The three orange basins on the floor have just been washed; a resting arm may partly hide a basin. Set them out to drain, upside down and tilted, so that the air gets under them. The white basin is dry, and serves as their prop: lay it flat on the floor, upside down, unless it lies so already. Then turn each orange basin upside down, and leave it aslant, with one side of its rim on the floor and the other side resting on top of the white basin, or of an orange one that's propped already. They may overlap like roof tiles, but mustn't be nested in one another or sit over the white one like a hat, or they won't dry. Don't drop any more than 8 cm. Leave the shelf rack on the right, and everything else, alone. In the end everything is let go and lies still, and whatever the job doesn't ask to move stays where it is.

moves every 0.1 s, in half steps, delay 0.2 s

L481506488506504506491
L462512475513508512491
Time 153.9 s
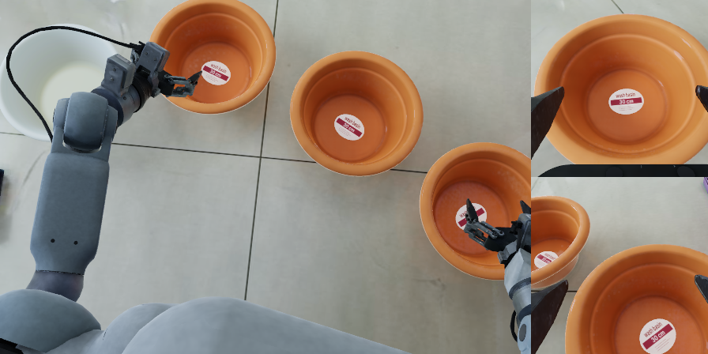C577 R614740299500557582600504498102e586680151 L463746372541560569585503447101e423699231

L442520463516508516485
L439518460519508517490
L444518462514506516494
L445518464515506518490
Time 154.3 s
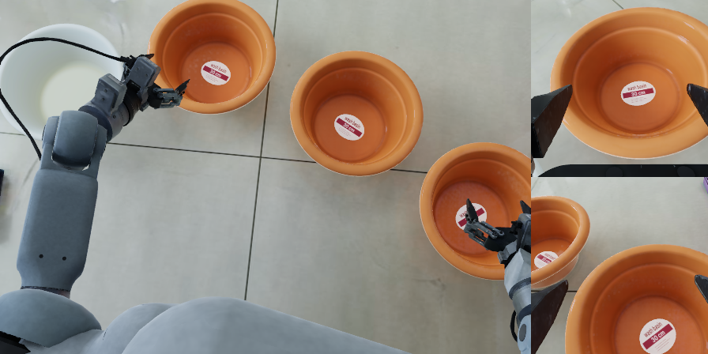C577 R614740299500557582600504498102e586680151 L455749367540555573581515443088e419697224

L441516464518508521491
L445520464514506516493
L445520464514506516489
L440522462516506522491
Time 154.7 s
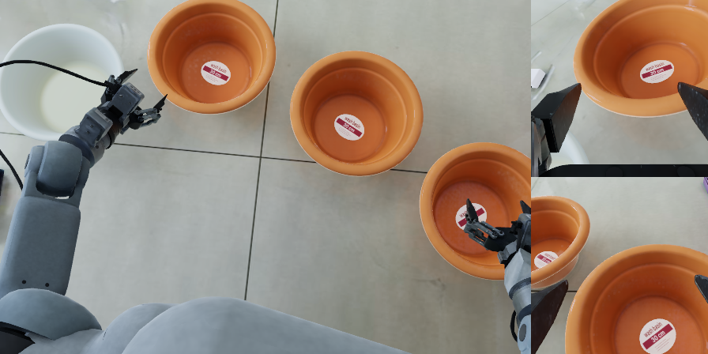C577 R614740299500557582600504498102e586680151 L444752360538551577575533442077e414693214

L443522465513504519494
L447522464512504517490
L440520462516506522491
L445522464513504519494
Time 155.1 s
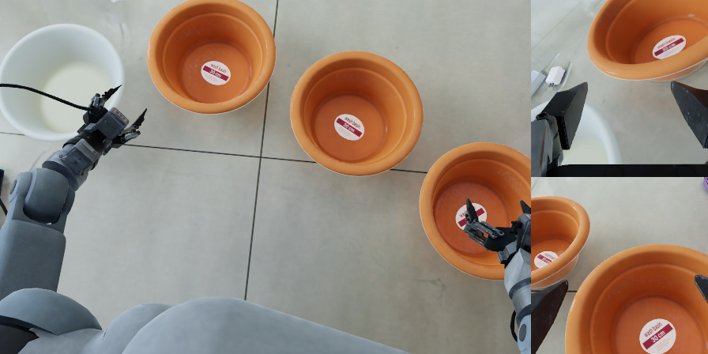C577 R614740299500557582600504498102e586680151 L435755354535547581568547443068e410689208

L443522465513504519489
L441520464516504522490
L445522464511502519494
L447522464510502518500
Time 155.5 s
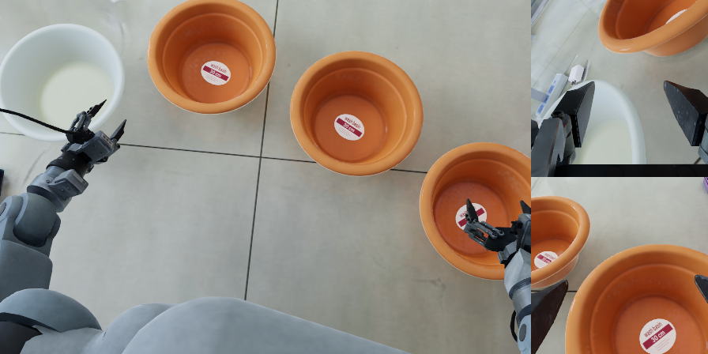C577 R614740299500557582600504498102e586680151 L423758347532540586556565448055e408686203

L441518464514504523500
L444522467511502519500
L444520469511500519500
L439520466515502524500e479484501
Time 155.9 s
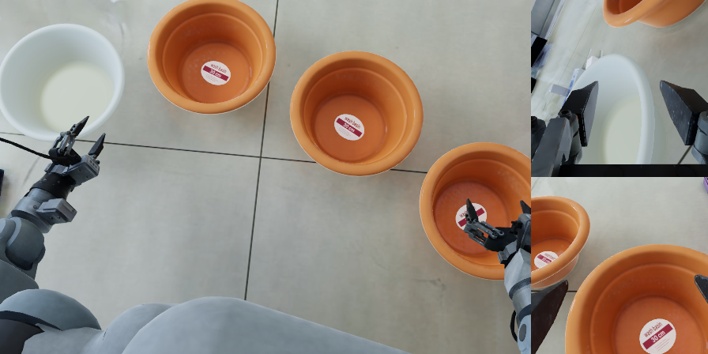C577 R614740299500557582600504498102e586680151 L412762340529536589544577454051e406683200

L447520470511500519500e474482505
L450526471507502521500
L445526471513502525500
L450522477509500520500
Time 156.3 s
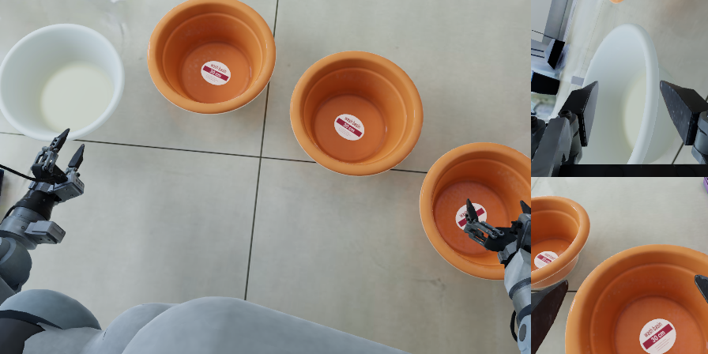C577 R614740299500557582600504498102e586680151 L401764335525531592530588462051e403681200

L454522482507500519500e479494520
L451514492512500521500e476494529
L453520487509500520500
L473518490503500509500
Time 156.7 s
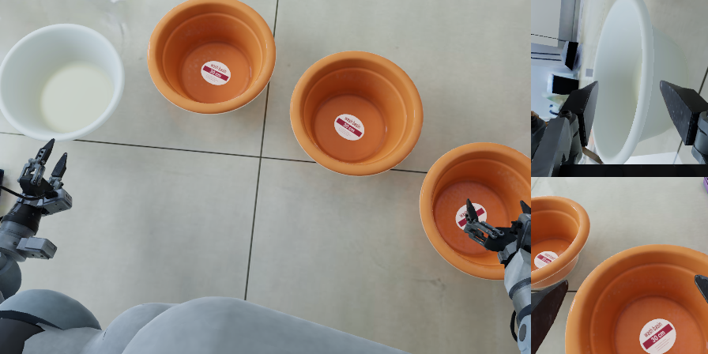C577 R614740299500557582600504498102e586680151 L392767331521527594518594469051e401680202

L475512496503500509500
L476506498506500511500
L475510496503498509500
L480508497503500509500e489498517
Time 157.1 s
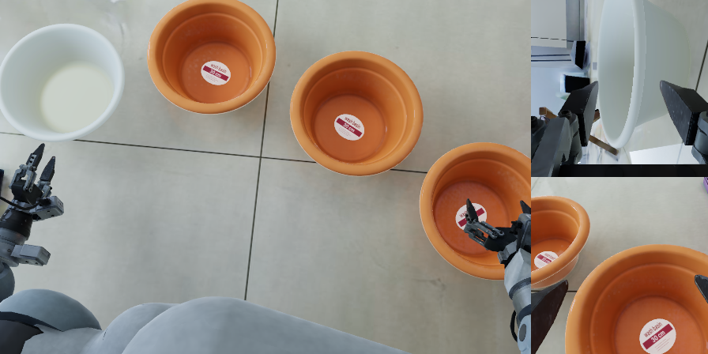C577 R614740299500557582600504498102e586680151 L384770330519523595507597475051e399681206

L483504500503500508500e489496517
L484508497503500508500
L487506498503500508500
L485508499502500506500
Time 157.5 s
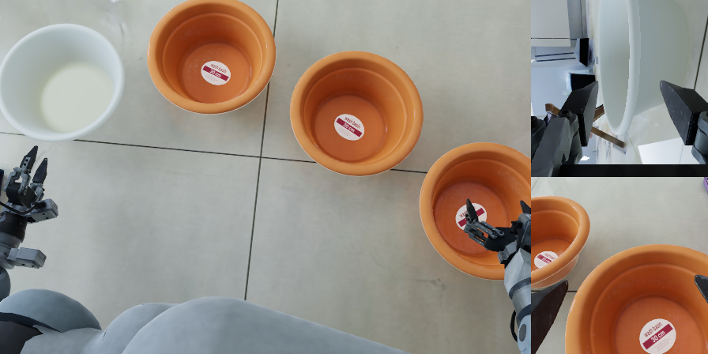C577 R614740299500557582600504498102e586680151 L380771329517522596501597478051e398681209

L487502500502500506500
L494504500
hold
hold
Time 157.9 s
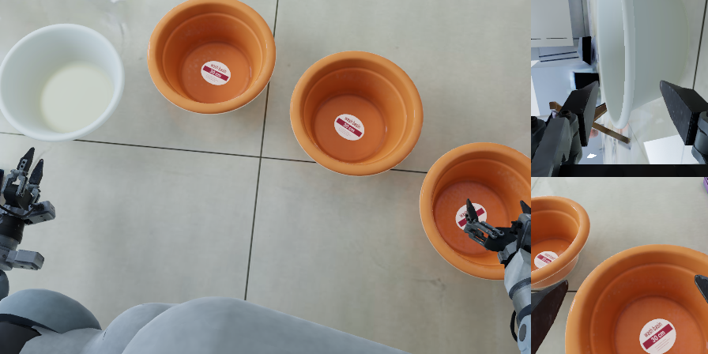C577 R614740299500557582600504498102e586680151 L378772329516521596497598479051e398682211

hold
L501506527
L502512554
L506510559502500499481
L506510547501500497481
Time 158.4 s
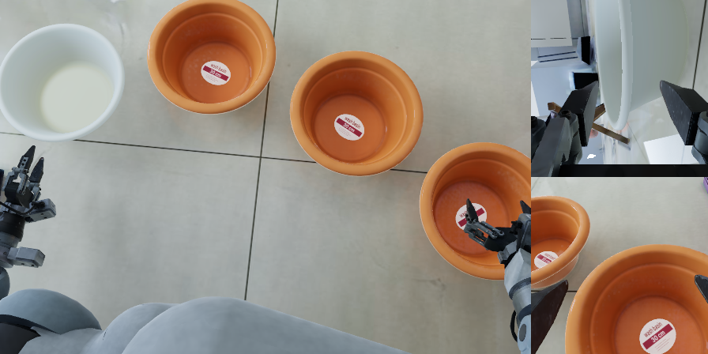C577 R614740299500557582600504498102e586680151 L378773330516522596497598479051e399682212

L504510524499500498460
L500504513500500500464
L499500503498500501477
L500496500500500500496
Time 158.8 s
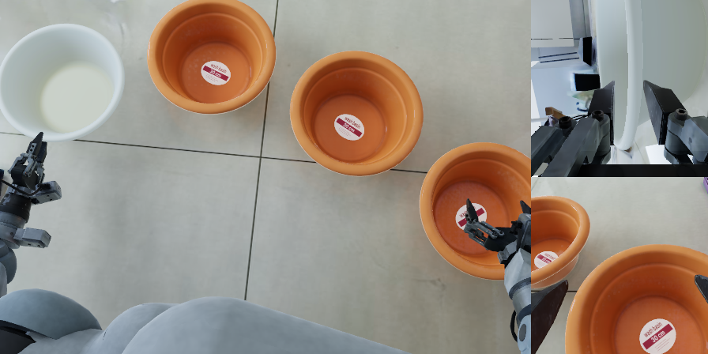C577 R614740299500557582600504498102e586680151 L379774340516520597498598480024e400686221

L500482500
L501470502
L499448504
L500432506
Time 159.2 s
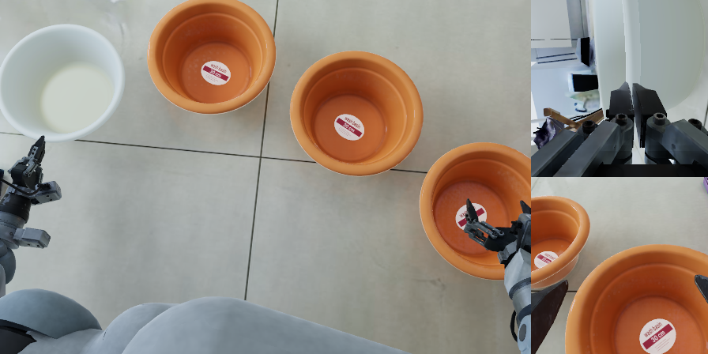C577 R614740299500557582600504498102e586680151 L379773339516522596497598478003e399685219

L502422506e467456454
L504422505e468454458
L508450504
L506478504
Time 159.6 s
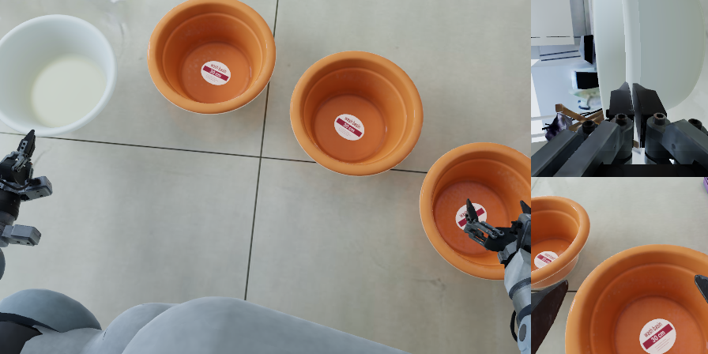C577 R614740299500557582600504498102e586680151 L378762340515522596498598478003e395679211

L501492504
L499494504
L499494504
L499494503
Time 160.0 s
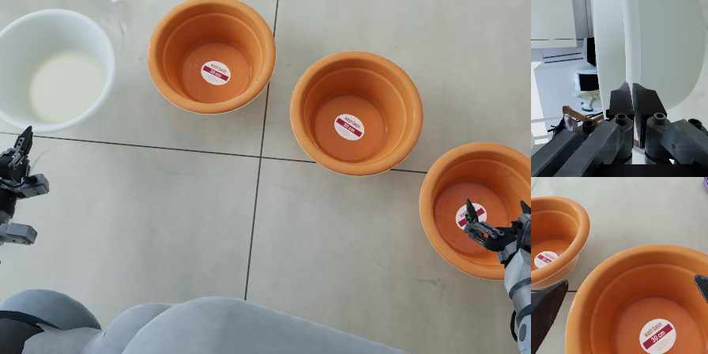C577 R614740299500557582600504498102e586680151 L379758340516521596497598479003e393676208

L499494503
L499496503
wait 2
L504494494495500493497
L509490488488498485497
L519484483483498476497
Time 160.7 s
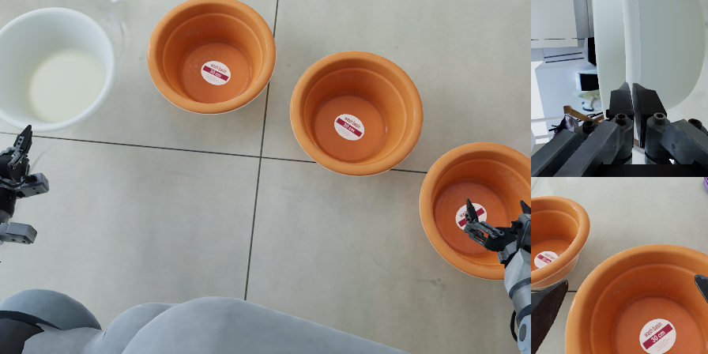C577 R614740299500557582600504498102e586680151 L379758340516521596497598479003e393676208

L527478480481498471497
L528476477481496471497
L528476477481496471497
L530476477481496471497
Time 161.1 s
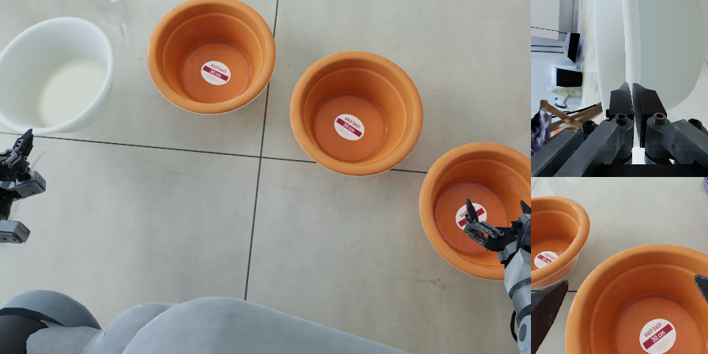C577 R614740299500557582600504498102e586680151 L382755336517531594517593467003e391670202

L527476476479494471497e482454472
L527476476479492471497e483454474
L530476477480492473497
L530476477480492473497
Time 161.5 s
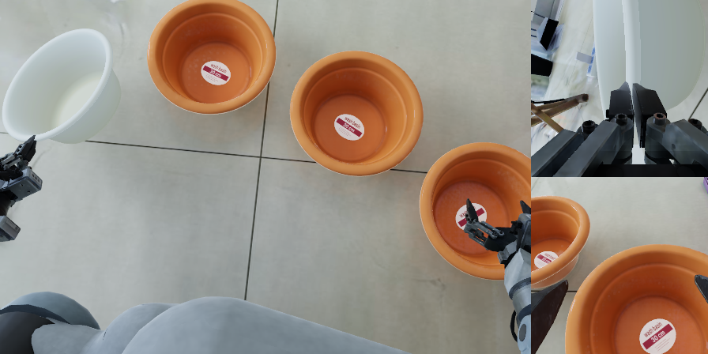C577 R614740299500557582600504498102e586680151 L386752331520539590537582456003e389663196

L528476477480490473497
L528476477480490473497
L529474475480490473497
L527476474480488473497
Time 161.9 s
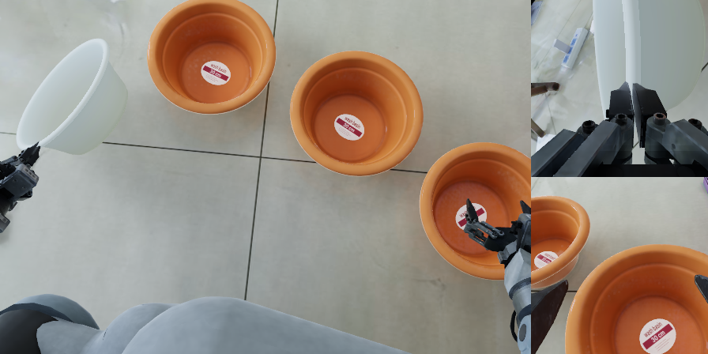C577 R614740299500557582600504498102e586680151 L392747326522550584559562448003e386654191

L527476476480486473497
L527476476481484475497
L527474476483484474497
L529476475483484474497
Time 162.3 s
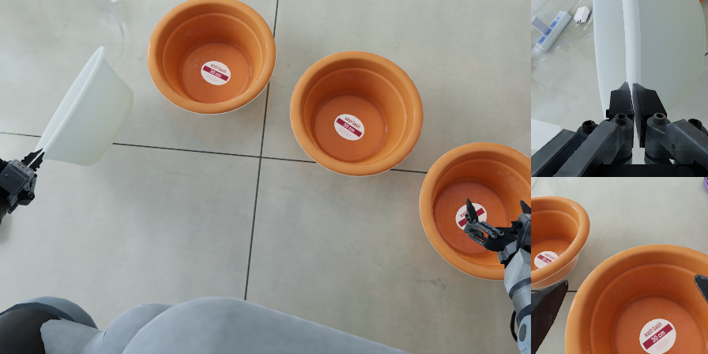C577 R614740299500557582600504498102e586680151 L396743321524557579573543447003e386649187

L525476474483484474497
L527476476484482474497
L527480474484482474497
L531484472486482473497
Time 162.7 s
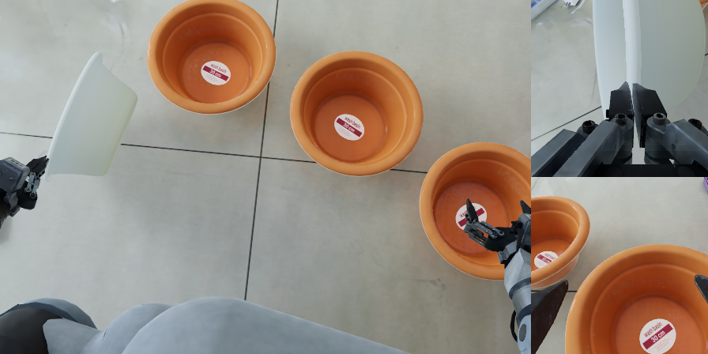C577 R614740299500557582600504498102e586680151 L402738315525563573588517455003e388645182

L527486474488480472497e533510467
L527490474494480470497e541518465
L528492477498480469497
L527500476497482467497
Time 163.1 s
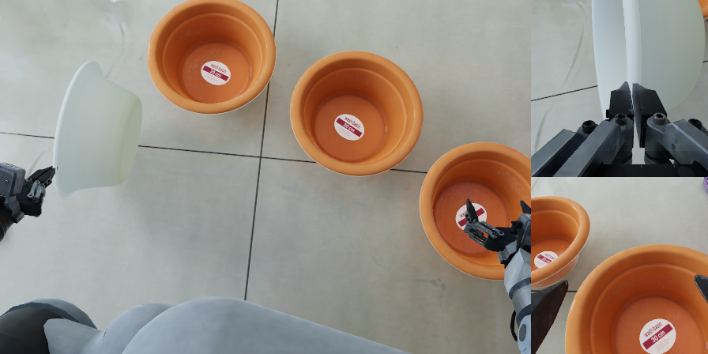C577 R614740299500557582600504498102e586680151 L407735310527566570594497466003e392645177

L529504475499482466497
L526514472499482466497
L526520472501484466497
L524524472503486465497
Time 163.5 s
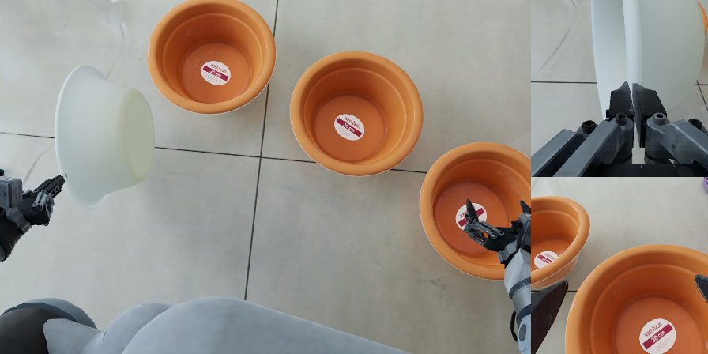C577 R614740299500557582600504498102e586680151 L412733306531560574595475480003e400648171

L524528472501486466497
L522534471500486464497
L524534472500488464497e507512502
L524542471500488464497e496510508
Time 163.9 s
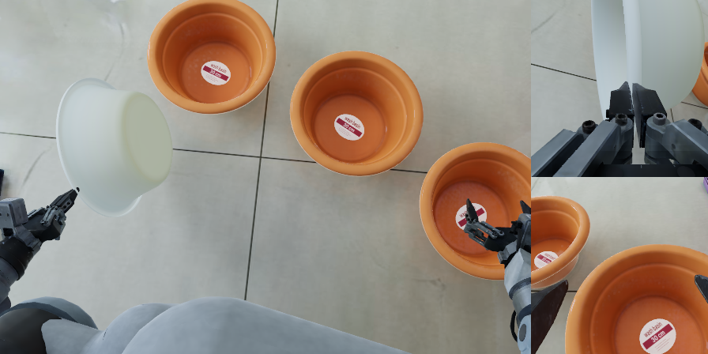C577 R614740299500557582600504498102e586680151 L418737301537551578587452490003e408652167

L527546469498490465497
L525552468496492463497
L524548472497492463497
L520552474497492463497
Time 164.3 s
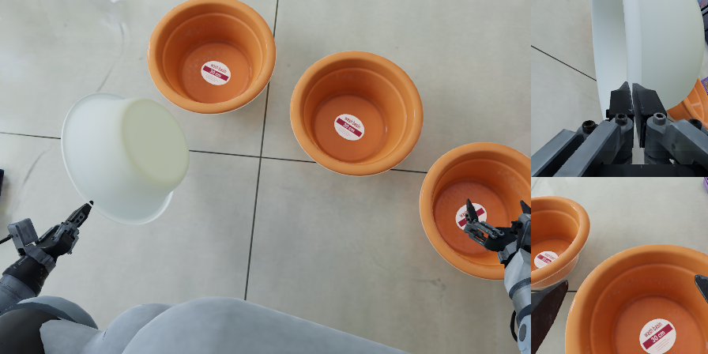C577 R614740299500557582600504498102e586680151 L423744295543538582569428497003e409657169

L522554473495494461497e489530529
L520554474493494462497e484530533
L522556471494496464497
L520556474491496463497
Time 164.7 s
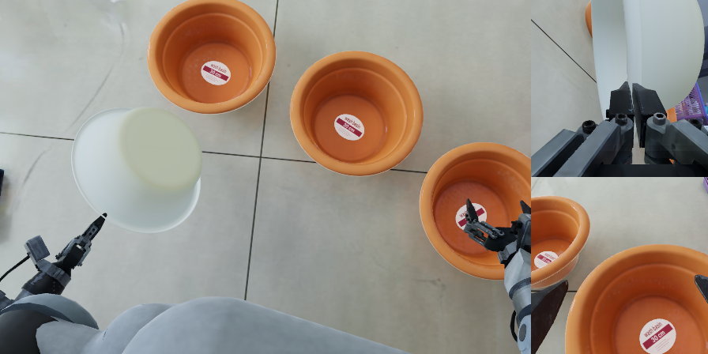C577 R614740299500557582600504498102e586680151 L427752291547527584547412502003e410664173

L516556479491498463497
L515554482491500463497
L511556483489498463497
L505552490493498479497
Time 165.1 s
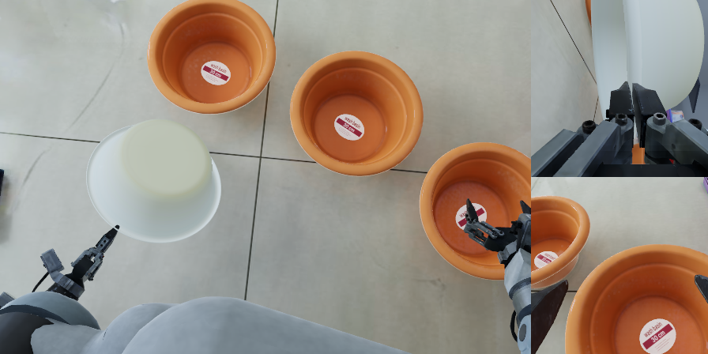C577 R614740299500557582600504498102e586680151 L431761287552517584521402507003e410673181

L502548495e495526540
L501534497e490516531
L504526494
L504516494
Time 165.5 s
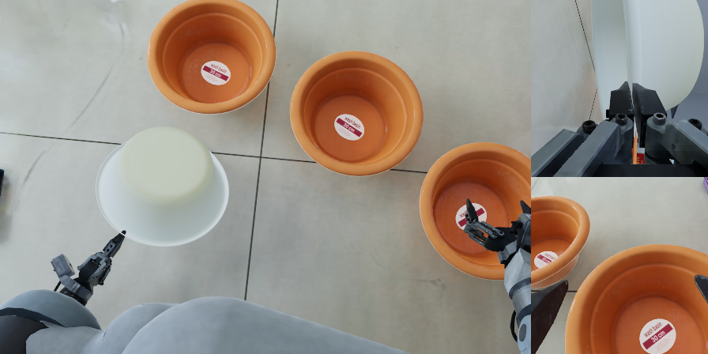C577 R614740299500557582600504498102e586680151 L431769286553514584509401511003e410680189

L503510497
L503506497500502500517
L503504497498502501517
L503502497500500500514
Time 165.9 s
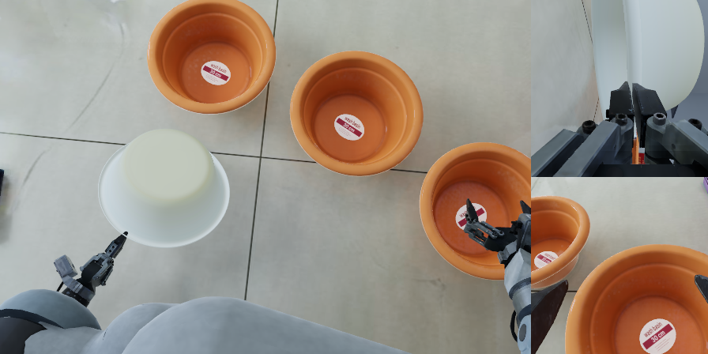C577 R614740299500557582600504498102e586680151 L431773286553514584508401511004e410682192

L503500497500500500505
L502502495
L503500497
hold
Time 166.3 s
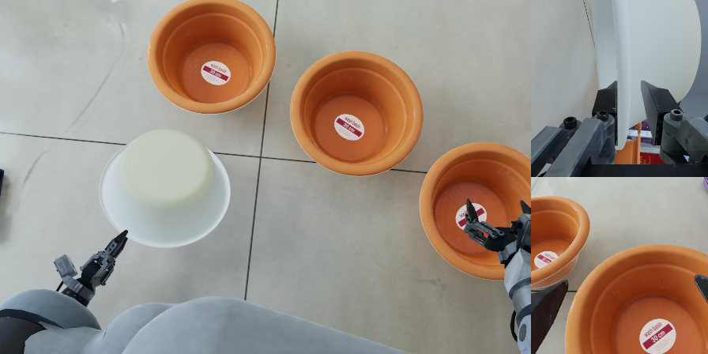C577 R614740299500557582600504498102e586680151 L431773286553514583509401511019e410682193

hold
L499520496493500505500
L497538492486500509500
L495542493484500510500
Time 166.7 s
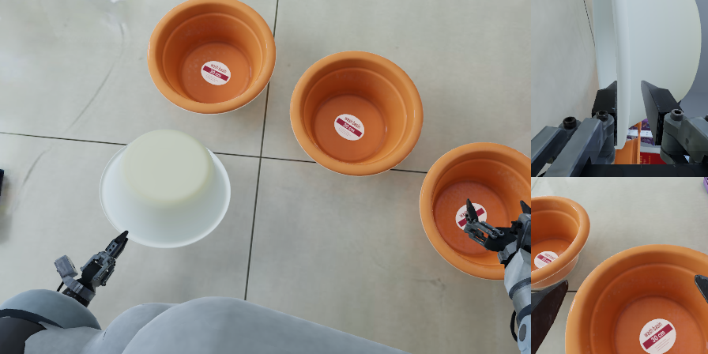C577 R614740299500557582600504498102e586680151 L432774285553516583510401512020e410682192

L494542496484500508500
L492536496484500508500
L495530498488500508500
L496522499492500507500
